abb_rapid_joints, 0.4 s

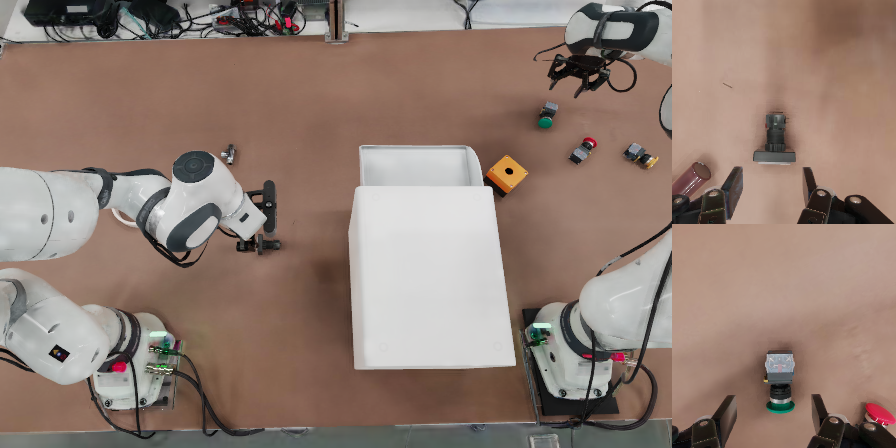R joints -6 29 -4 -103 3 131 15, 644 -629 115, -1 0 -100, -43 -90 0, 62. L joints -34 -9 -18 -162 -14 157 48, 240 227 103, 0 -11 -99, -100 -5 0, 50. Camera -95 12 1038, 36 1 -93, -2 -100 -2
T_ROB_R: MoveAbsJ [-5.8,28.7,-3.7,-102.6,3.1,131.4,14.5], vmax, fine, tool0;
T_ROB_R: g_MoveTo 62.0;
T_ROB_L: MoveAbsJ [-34.4,-9.5,-18.0,-161.5,-14.5,156.6,47.8], vmax, fine, tool0;
T_ROB_L: g_MoveTo 49.7;

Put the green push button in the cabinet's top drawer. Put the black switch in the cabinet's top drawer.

T_ROB_R: MoveAbsJ [-6.1,33.1,-3.6,-102.6,3.6,135.7,13.9], vmax, fine, tool0;
T_ROB_R: g_MoveTo 62.5;
T_ROB_L: MoveAbsJ [-33.4,0.9,-19.1,-159.7,-9.8,165.1,44.8], vmax, fine, tool0;
